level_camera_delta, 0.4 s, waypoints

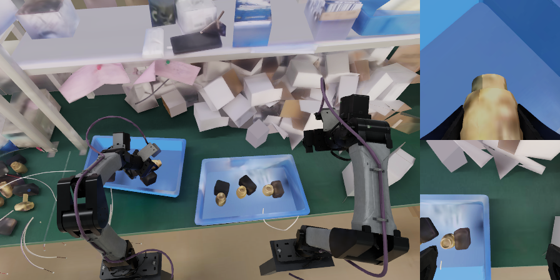R 344 645 415, -2 88 47, 100 -2 7, 90. L -264 876 455, 43 84 33, 68 -6 -73, 37. Camera 965, -2 83 55, 100 2 0

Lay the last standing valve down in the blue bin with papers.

L501526512473491534496
